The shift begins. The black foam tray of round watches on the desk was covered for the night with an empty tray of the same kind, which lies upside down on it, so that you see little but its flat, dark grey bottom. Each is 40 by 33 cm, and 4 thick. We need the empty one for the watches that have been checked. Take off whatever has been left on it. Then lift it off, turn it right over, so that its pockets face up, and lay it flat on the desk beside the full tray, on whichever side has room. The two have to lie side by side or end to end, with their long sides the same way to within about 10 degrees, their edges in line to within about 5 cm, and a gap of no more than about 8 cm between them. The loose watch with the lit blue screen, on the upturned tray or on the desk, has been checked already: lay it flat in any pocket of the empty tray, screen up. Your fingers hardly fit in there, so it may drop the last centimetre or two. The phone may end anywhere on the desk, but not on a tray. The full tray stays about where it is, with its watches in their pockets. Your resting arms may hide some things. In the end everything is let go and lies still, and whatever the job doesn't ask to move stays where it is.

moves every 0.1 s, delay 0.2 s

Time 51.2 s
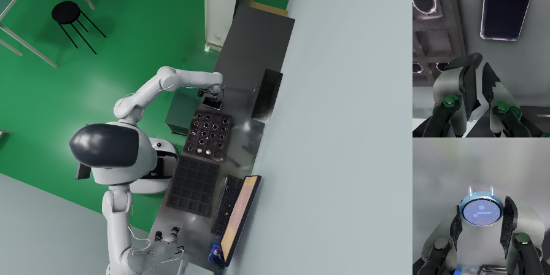C577 R447831155501600500509500600039e419693162 L517803399500600500525500597000e450701380

R507493526
R507493525500501500490
R508492530499503500490
R510491537501503500490
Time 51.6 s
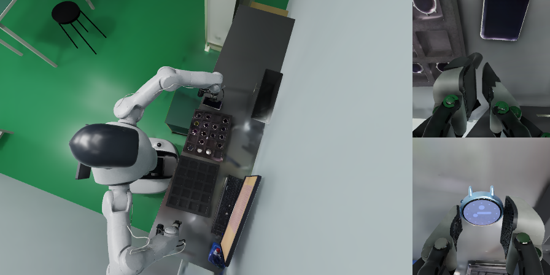C577 R449828166500600500513500599039e421691164 L517803399500600500525500597000e450701380

R507494526
R507494526500501499490
R507493531499503500490
R508492538501502500490
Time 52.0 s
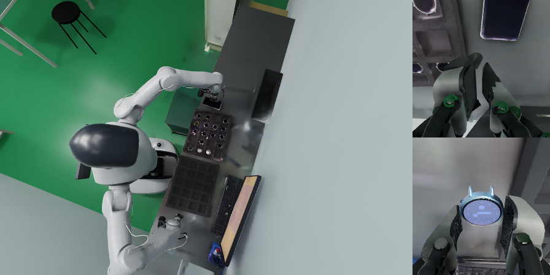C577 R452825177500600500517500599039e422689166 L517803399500600500525500597000e450701380

R506495526
R505497523500501500490
R505499523499502500490
R505499525500501500490
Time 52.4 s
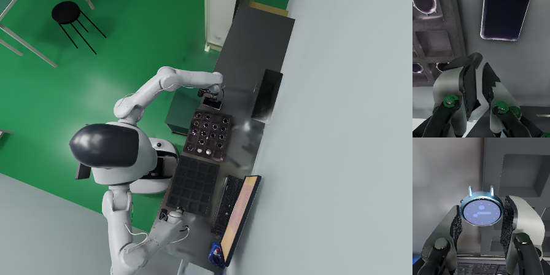C577 R455822189500600500521500598039e424689168 L517803399500600500525500597000e450701380

R504499520
R503500515500501500490e504506499
R502500510e502505498
R501504508
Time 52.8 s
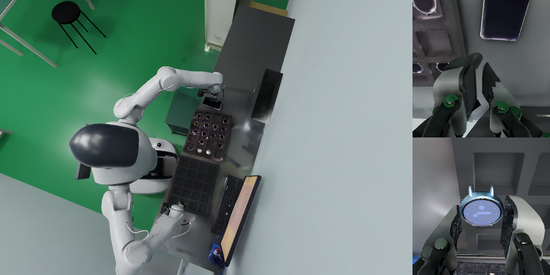C577 R457821197500600499523501597039e427690169 L517803399500600500525500597000e450701380

R501506505
R501507503
R501506503
R501506502
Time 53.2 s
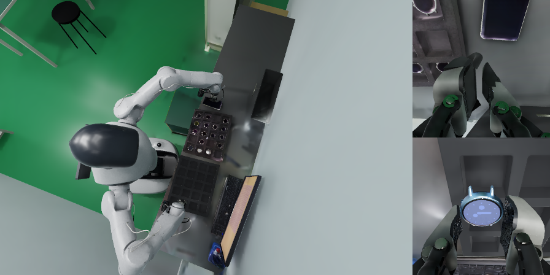C577 R457822200500600500524500597039e428692169 L517803399500600500525500597000e450701380

R501506502
R502505502
R502503501
hold
